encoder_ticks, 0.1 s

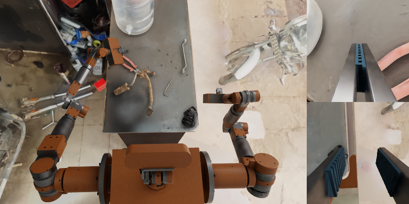R joints 137 -82 -88 -125 12 152 7, 380 -323 209, 34 -1 -94, -5 -100 0, 37. L joints -139 -88 125 -45 -53 49 72, 773 164 65, 46 -55 -70, -89 -23 -40, 0. Camera -9 14 1246, 34 -2 -94, -2 -100 1
3605,1117,1048,624,2180,3778,2125,37,466,1043,3470,1539,1448,2601,2866,0

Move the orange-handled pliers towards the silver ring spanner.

3605,1117,1048,624,2180,3778,2125,36,464,1030,3480,1557,1472,2588,2854,0
